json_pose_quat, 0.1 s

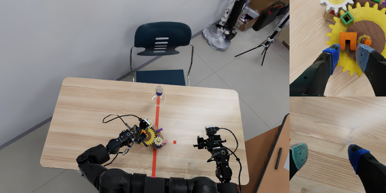R 299 -251 151, 62 16 -77, 24 -97 0, 50. L 299 83 108, 38 -32 -87, -65 -76 -1, 21. Camera -28 50 1249, 44 3 -90, 9 -100 1
{"right": {"position": [0.299, -0.251, 0.151], "rotation": [0.044, -0.933, -0.114, -0.339], "gripper": 0.050}, "left": {"position": [0.299, 0.083, 0.108], "rotation": [0.085, 0.905, -0.339, 0.244], "gripper": 0.021}}

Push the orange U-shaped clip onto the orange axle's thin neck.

{"left": {"position": [0.294, 0.078, 0.107], "rotation": [0.095, 0.903, -0.345, 0.238], "gripper": 0.000}}
